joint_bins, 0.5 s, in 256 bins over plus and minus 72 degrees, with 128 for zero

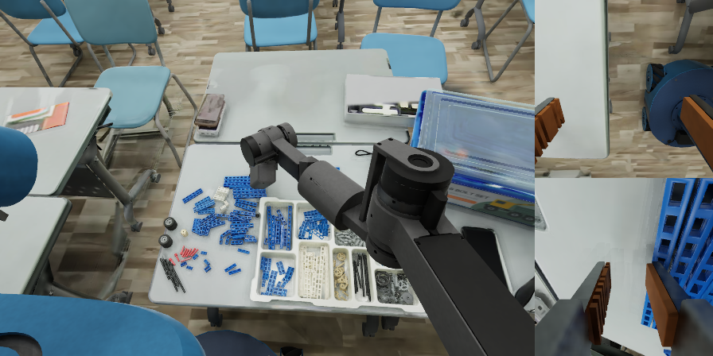R joints 9 101 -24 -94 -47 -63, 572 -83 28, 31 37 -88, -93 -5 -36, 20. L joints -47 17 -115 -104 103 -48, 305 434 224, -2 -3 -100, 7 -100 2, 68. Camera 79 -212 749, 54 10 -84, 7 -100 -7

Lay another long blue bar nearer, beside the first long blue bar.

130 119 126 139 123 117 78 128 128 128 128 128 128 255
